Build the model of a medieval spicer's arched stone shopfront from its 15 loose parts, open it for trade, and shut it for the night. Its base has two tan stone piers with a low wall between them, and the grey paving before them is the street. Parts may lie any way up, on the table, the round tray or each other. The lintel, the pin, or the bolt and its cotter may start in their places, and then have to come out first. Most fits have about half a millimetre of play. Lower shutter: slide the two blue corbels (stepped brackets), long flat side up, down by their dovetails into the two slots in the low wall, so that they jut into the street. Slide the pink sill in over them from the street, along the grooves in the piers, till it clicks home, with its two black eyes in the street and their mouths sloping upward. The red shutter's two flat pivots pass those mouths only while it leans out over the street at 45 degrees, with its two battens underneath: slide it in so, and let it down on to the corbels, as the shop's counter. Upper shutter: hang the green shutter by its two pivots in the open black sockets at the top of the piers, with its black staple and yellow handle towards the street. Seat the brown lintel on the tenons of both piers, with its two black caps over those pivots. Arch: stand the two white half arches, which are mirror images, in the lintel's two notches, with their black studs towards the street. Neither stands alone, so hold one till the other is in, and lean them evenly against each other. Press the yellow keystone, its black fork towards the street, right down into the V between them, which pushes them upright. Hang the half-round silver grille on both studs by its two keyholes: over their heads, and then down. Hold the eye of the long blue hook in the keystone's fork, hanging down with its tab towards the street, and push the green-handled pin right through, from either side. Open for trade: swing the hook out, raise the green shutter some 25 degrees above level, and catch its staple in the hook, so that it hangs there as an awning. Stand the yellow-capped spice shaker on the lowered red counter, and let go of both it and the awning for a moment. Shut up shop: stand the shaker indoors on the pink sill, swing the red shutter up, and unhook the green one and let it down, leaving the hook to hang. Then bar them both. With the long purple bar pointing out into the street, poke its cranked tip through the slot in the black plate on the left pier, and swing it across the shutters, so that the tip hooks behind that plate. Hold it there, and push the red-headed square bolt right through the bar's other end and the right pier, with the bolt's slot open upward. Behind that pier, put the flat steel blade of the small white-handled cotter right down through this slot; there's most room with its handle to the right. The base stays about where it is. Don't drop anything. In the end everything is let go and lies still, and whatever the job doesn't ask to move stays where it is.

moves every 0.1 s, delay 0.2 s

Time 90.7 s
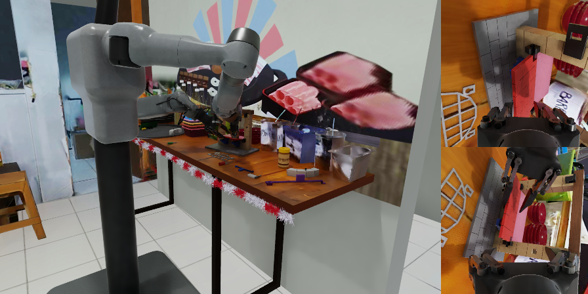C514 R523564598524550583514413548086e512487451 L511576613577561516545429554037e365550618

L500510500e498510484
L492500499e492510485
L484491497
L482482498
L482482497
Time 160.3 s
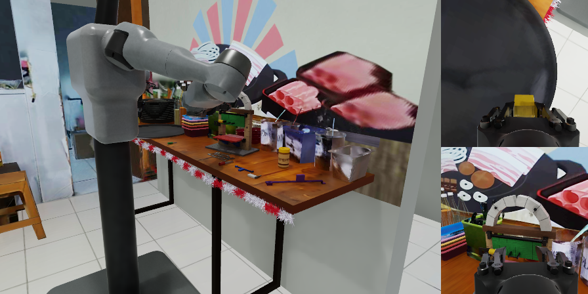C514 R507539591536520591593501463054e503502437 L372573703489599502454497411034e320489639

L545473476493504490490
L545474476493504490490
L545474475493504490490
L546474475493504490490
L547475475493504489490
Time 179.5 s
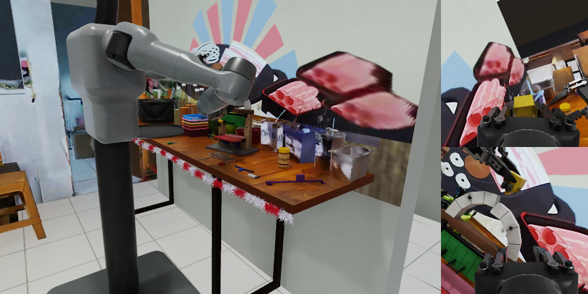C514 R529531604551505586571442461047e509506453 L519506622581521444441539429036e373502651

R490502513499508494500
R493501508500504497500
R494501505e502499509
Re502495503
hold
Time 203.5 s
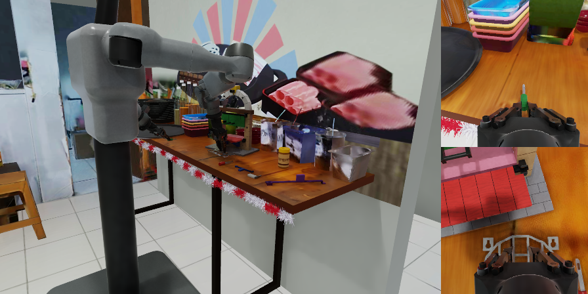C514 R504591591521596516561500420029e515493498 L432590648554559560575500434011e322498639

R498510499
R498509499
R499506499
R499506499
R499506500
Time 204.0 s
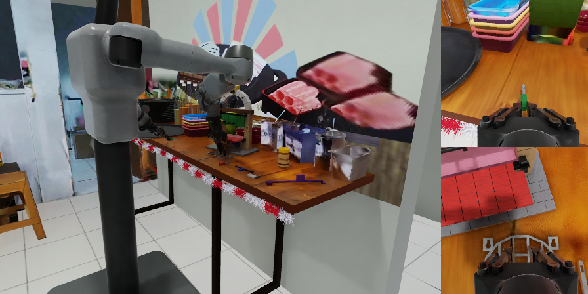C514 R504595591521596516560500420029e514494498 L432590648554559560575500434011e322498639

R498506499500500501514
R498504499500500501506
R499503499
R500502499
R499502499
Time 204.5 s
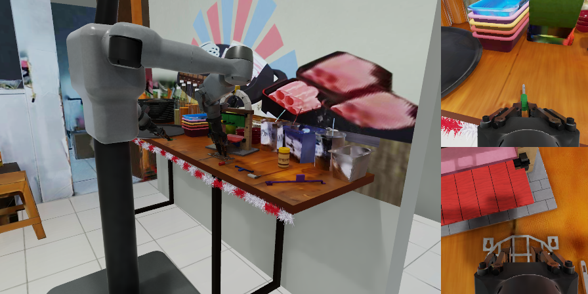C514 R504596591521596516560501420036e514495498 L432590648554559560575500434011e322498639

R499502499
R499503499
R498505498
R498505498499500500481
R499504498499500500481
R499504498499500500486
R499504498499500500487
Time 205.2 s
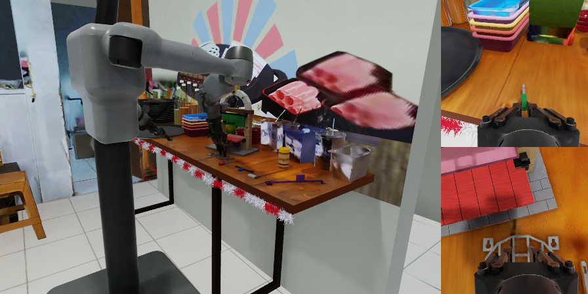C514 R504596591521596516560500420030e514494498 L432590648554559560575500434011e321497639

R499503498499500500487
R499504497
R499504497
R499504497
R498504498
R498504498
R499503498
R499503497
R499503497
R499503497
R499504497
R499503497
R499503498
R499503498
R499503497
R499495497 L500491500
R499486497 L500482500
R500473501501500499490 L513471499504509502490
R501463505503499498490 L524466497508519504490
R503456511510498492490 L530464497511523503490
R506451516516497486490 L530467497512524503490
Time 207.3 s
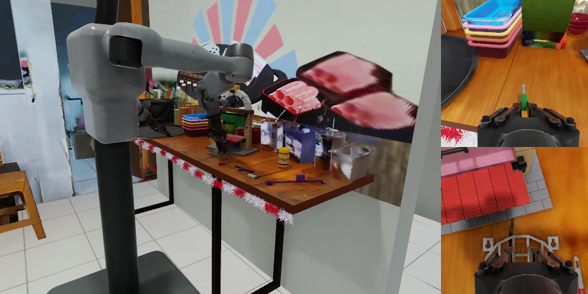C514 R504590590521597515560499420029e515492497 L435582647558559557568503427011e320493639

R503452516519495483490 L531469496512524503490
R503454516519495482490 L530468498513523503490
R501459514519495482490e502481492 L530468498514523502490
R502460515519495482490e501482498 L530469499515522501490
R502462514517495481490 L530470500516521500490
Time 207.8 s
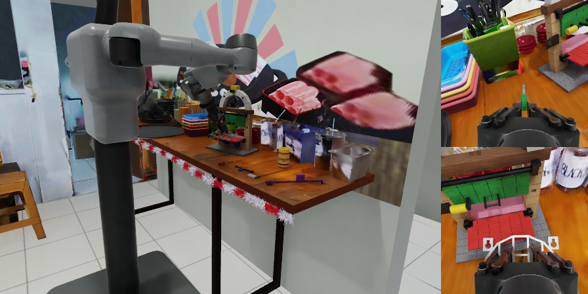C514 R507567598544579544565506424029e517486491 L450567642576553538530524408011e318485639

R502465513517496482490 L530470500516522499490
R499470514516496483490 L530470499517521497490
R500473513516497484490 L530470501517520497490
R499477513515497484490 L531470498517520496490
R499480512514497484490e497514515 L531468501518519494490
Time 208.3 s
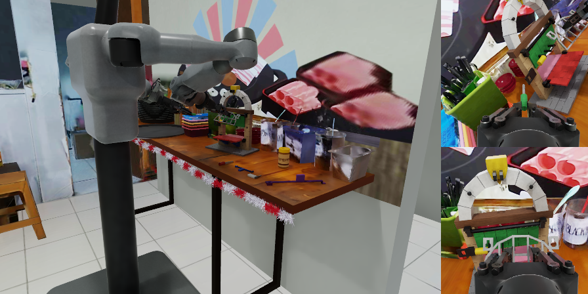C514 R510547606561542567572507431029e517482492 L466552639588543518493550414011e319485639

R500482513514498485490 L527473500516517495490
R501484512513498485490 L524476501514514495490
R501485512513498485490e495537502 L519481502511510495490
R502486512513499486490e494545496 L515485502509508496490e506515501
R505493508512501489490 L508492503505504498490e503511500
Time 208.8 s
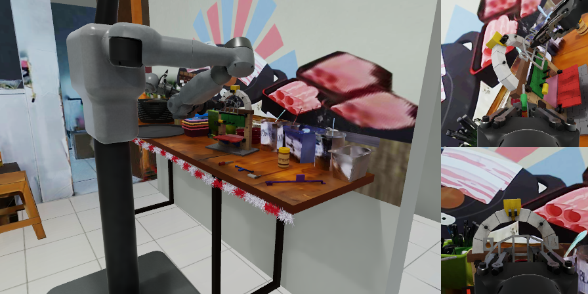C514 R511534613564502576576503436029e515489499 L479539637594533499474573437011e323491641

R505493508511500490490 L502498504
R501494508508499492490e492530496 L499501502
R502497506506500493490e492533490
R504501501503501498490
R503502500
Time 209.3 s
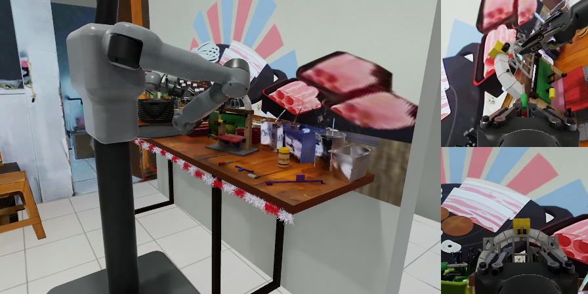C514 R512528617561475575578500437029e512504498 L482536637595531496473577443011e324495641

R500498500
R499497500
R500498500
R500498501
R500498501
R500498501
R500498501
R500498501
R500498501
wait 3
R502499502
